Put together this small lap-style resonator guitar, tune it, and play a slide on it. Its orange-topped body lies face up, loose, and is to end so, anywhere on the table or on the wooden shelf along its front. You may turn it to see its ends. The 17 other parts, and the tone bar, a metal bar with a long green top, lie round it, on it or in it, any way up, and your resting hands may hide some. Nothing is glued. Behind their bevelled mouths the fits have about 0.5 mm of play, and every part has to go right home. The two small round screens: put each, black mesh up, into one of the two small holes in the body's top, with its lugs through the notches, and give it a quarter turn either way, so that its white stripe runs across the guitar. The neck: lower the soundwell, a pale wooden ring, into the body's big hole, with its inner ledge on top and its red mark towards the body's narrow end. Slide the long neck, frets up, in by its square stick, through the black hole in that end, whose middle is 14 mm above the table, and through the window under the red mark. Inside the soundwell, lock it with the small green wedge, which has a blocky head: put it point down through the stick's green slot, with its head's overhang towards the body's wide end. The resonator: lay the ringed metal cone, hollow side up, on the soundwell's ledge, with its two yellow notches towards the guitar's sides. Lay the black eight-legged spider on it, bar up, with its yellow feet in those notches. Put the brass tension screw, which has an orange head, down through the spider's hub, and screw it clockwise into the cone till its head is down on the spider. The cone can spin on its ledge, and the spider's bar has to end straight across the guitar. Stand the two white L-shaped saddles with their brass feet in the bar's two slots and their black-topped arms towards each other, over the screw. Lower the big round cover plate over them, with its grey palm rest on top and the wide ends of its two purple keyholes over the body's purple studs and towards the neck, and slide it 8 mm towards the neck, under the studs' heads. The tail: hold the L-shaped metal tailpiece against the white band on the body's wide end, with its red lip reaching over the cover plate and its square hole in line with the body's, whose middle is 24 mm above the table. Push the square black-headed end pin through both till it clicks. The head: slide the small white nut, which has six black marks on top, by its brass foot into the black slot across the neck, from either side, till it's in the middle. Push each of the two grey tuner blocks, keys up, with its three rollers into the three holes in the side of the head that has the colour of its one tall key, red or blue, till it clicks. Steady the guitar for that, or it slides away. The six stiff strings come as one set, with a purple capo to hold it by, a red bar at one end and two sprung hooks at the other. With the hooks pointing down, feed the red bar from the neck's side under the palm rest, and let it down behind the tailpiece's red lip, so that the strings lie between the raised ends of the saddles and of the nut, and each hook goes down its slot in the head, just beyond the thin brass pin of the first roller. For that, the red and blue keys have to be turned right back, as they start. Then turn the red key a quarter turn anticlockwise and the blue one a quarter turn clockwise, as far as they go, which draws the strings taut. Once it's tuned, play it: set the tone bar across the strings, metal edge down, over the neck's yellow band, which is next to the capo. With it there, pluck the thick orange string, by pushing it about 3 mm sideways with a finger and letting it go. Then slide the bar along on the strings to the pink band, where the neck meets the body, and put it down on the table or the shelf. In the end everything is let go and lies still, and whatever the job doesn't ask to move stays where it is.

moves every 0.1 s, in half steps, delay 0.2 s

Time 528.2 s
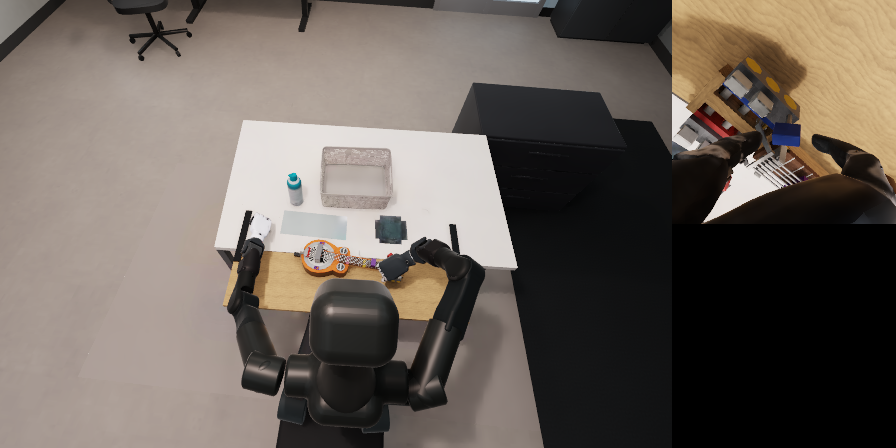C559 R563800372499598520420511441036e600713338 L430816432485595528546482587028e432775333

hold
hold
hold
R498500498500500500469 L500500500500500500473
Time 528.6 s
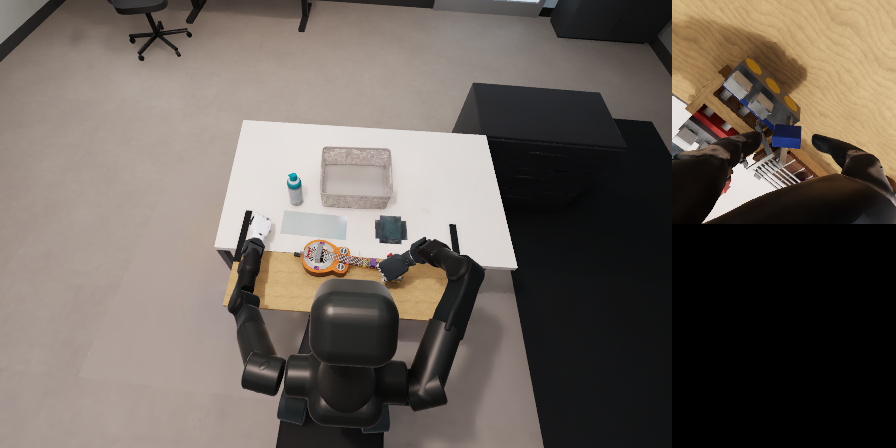C559 R563800372499598520420511441036e600713338 L430816432485595528546482587028e432775334

R498500498500500500469 L500500500500500500473
R500500500500500500490 L500500500500500500491
R500500502500500500493 L500500500500500500491
R500500500500500500493 L500500500500500500491
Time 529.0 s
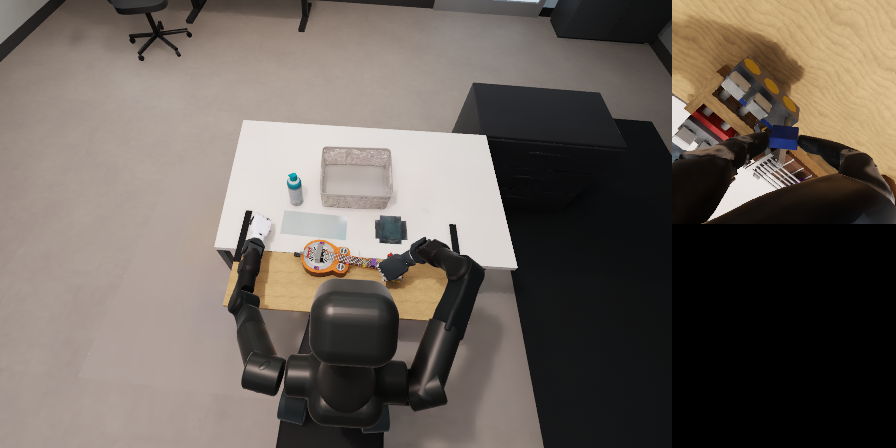C559 R562800372498598520420511441019e600713338 L430816432485595528546482587013e432775334

R500500498500500500493
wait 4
R500498502502516500490 L500480498
R500498502502532502490 L500460498
R504498498500534502490 L526454504500504498491
R504498498500530502490 L547454508502506496491
R502498498500524500490 L555460510502508496491
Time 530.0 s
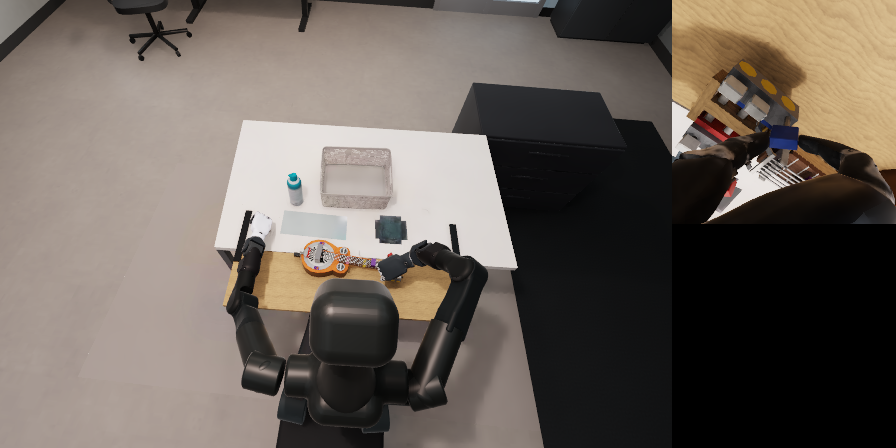C559 R562800372502598521412512455019e602712337 L431811432484595527546483587013e431775333

R502498498500522500490e504486496 L567464507502510496491
R502498498500524500490e502486496 L571468504500510496491
R502498498500524500490 L577468504500512496491
R502500498498514500490 L550478502500508496491e501490510
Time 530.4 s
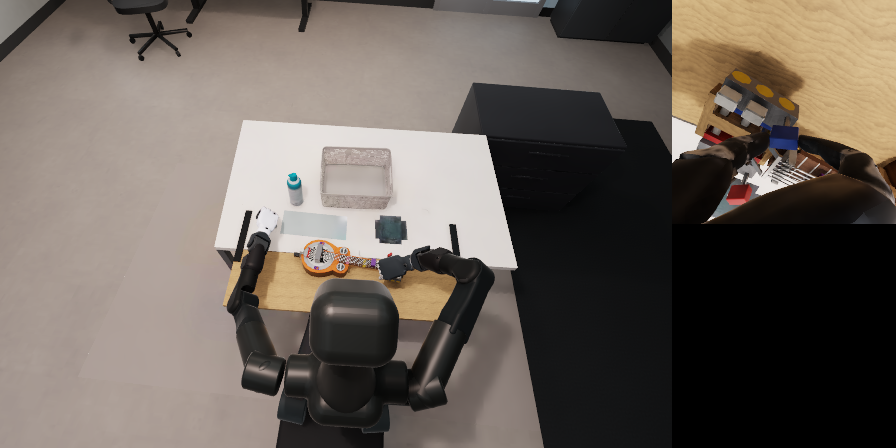C559 R562800372505598521405511471019e605711335 L442805433487595528550482585013e432775334

R502500498498514500490 L550480498500508496491e499490508
R502500498500522500490 L556478494498510500491
R502500496500524500490 L568470495498512498491
R502500498500514500490 L548476498500508498491
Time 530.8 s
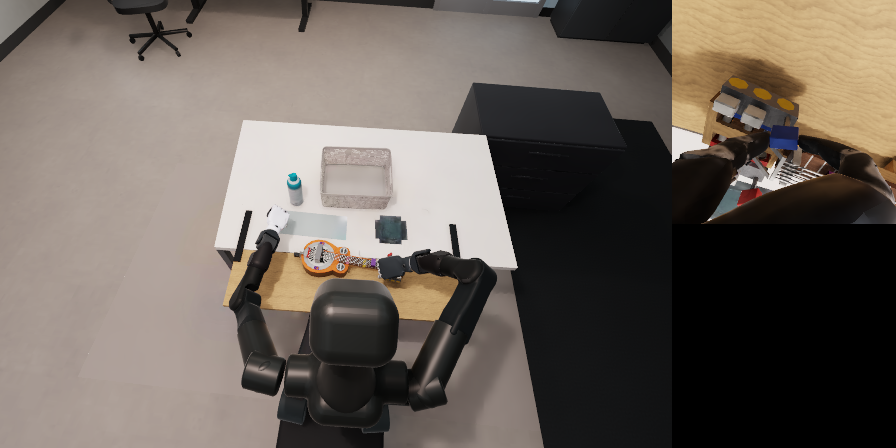C559 R562800372508598520402511484019e606709334 L453801433491596527554482582013e434774336

R502500498500514500490 L554480494500510498491
R502498498498522500490 L561482485496512498491
R502498498500524500490 L573476482496514496491
R502500498500514500490 L551480490500510496491
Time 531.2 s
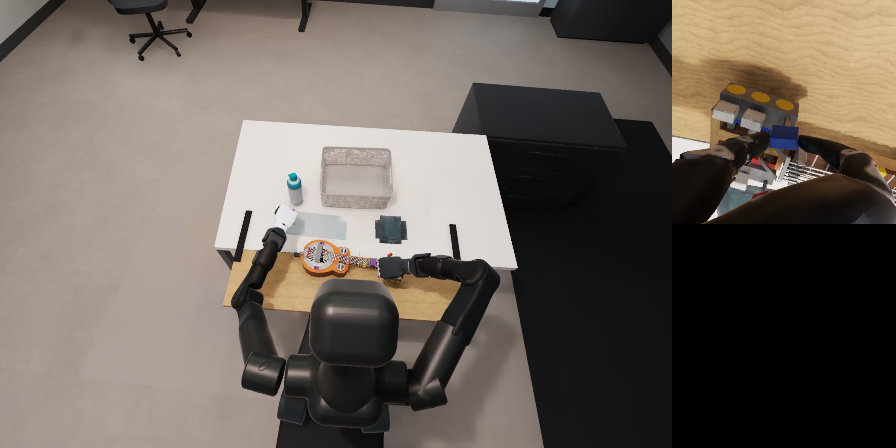C559 R562800372511598518401512497019e607709333 L463797431493596526558483579013e436774337

R502502496498516500490 L549482486498510498491e501490508
R504502498498524500490 L560484477494512498491e501488508
R504502496500524500490 L568476476496514500491
R502502496500514500490e513510493 L545480486500508500491
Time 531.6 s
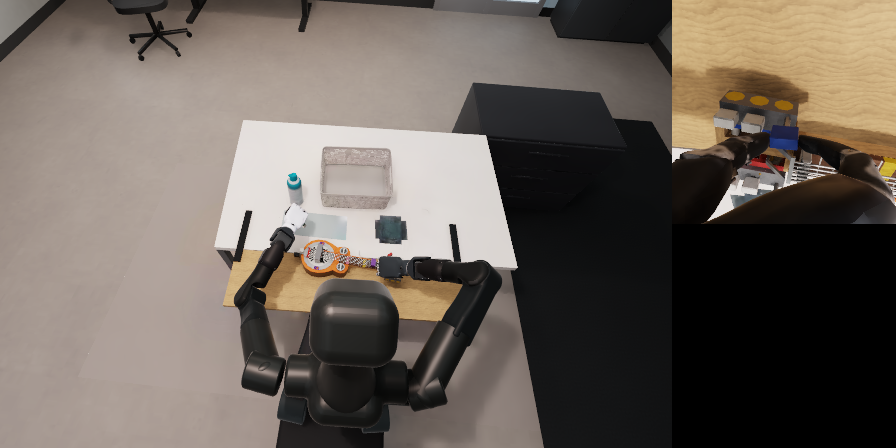C559 R562800372513598517401512511019e609709332 L475795428497597523564484575013e437773338

R502502496498514502490e515510493 L545484480498510500491
R502502496498522502490 L556488469494512500491
R502502496500526502490 L569482464494516500491
R502502496500514502490 L548486476498512498491
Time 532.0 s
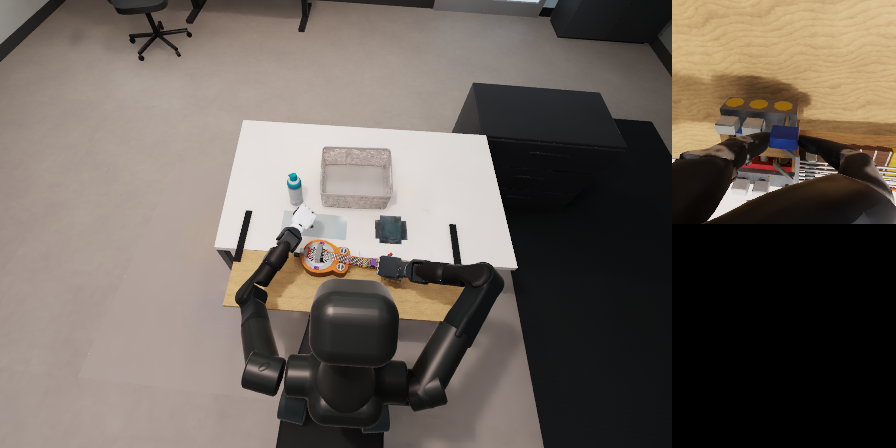C559 R562800372515598515404511524019e610710331 L483791424498598521568486572013e439772339

R502502496498514504490 L544488472498512500491e498490506
R502502496498522506490 L551492462494514502491e501488508
R500502494500524506490e523526488 L559486457494516504491
R500502494500514504490e523526488 L538488473496510500491
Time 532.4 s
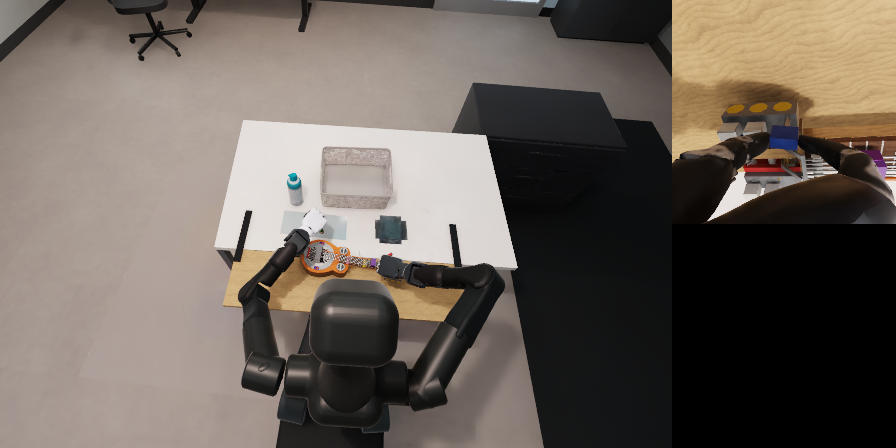C559 R562800372515598514407509537019e612712330 L494790417499598517575489565013e441772340

R500502494500514506490 L540490469496512500491
R500502496501520508490 L547494454492514505491
R500504496503524508490 L554490446492518505491
R500504496500514504490e521532488 L541492465496514502491
